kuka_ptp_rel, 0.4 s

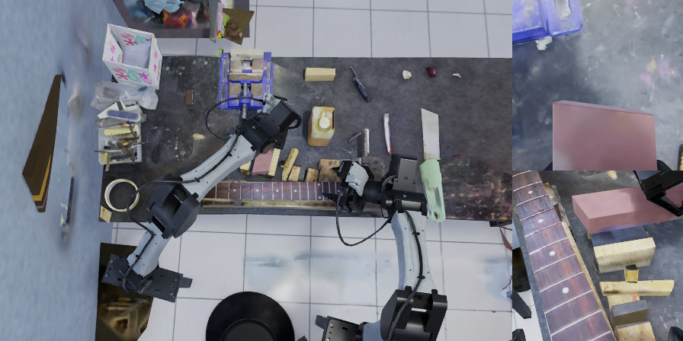R joints 9 100 76 -43 -56 -62, 356 -115 194, 9 86 -51, 99 -12 -2, 67. L joints -30 128 112 -50 -12 -28, 480 77 107, 45 0 -90, 2 -100 1, 42. Camera 57 -2 1333, 24 7 -97, 27 -96 0

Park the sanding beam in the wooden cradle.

R: GRIP(67.6)
L: PTP_REL {A1 -0.03, A2 0.17, A3 0.44, A4 -0.25, A5 0.05, A6 0.03}
L: GRIP(0.0)
